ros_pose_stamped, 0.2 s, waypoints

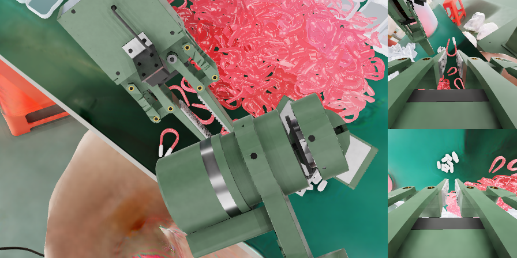R 551 -15 48, 34 3 -94, -10 100 -1, 14. L 485 87 75, -1 -77 -64, -85 35 -41, 20. Camera 281 -43 762, 26 21 -94, 62 -78 0
right_pose: {position: {x: 0.5512, y: -0.0148, z: 0.0485}, orientation: {x: -0.049, y: 0.984, z: 0.006, w: 0.173}}
right_gripper: {position: 0.0139}
left_pose: {position: {x: 0.4851, y: 0.0867, z: 0.0746}, orientation: {x: 0.435, y: -0.794, z: 0.370, w: 0.210}}
left_gripper: {position: 0.0205}

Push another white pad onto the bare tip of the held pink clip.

right_pose: {position: {x: 0.5509, y: -0.0144, z: 0.0488}, orientation: {x: -0.050, y: 0.984, z: 0.006, w: 0.172}}
left_pose: {position: {x: 0.4951, y: 0.0927, z: 0.0765}, orientation: {x: 0.288, y: -0.859, z: 0.399, w: 0.142}}
left_gripper: {position: 0.0145}
